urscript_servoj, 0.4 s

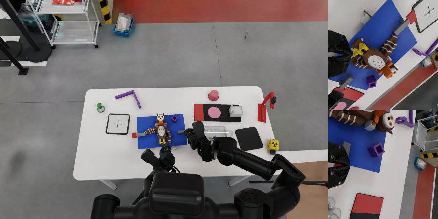R joints -38 -56 60 -127 -88 27 -54, 456 -111 122, 69 23 -68, 29 -96 -2, 0. L joints 10 12 -46 -136 54 1 78, 357 19 151, 75 -3 -66, 48 -66 57, 0. Camera 1 41 1280, 45 -2 -89, -3 -100 1
servoj([-0.6613, -0.9820, 1.0551, -2.2188, -1.5425, 0.4779, -0.9368]) # right
rq_move(255) # right
servoj([0.1813, 0.2145, -0.7961, -2.3713, 0.9376, 0.0231, 1.3635]) # left
rq_move(255) # left

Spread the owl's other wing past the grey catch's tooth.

servoj([-0.6683, -1.0006, 1.0600, -2.2124, -1.5270, 0.4928, -0.9191]) # right
servoj([0.1831, 0.1896, -0.8128, -2.2941, 0.9356, -0.0402, 1.3281]) # left
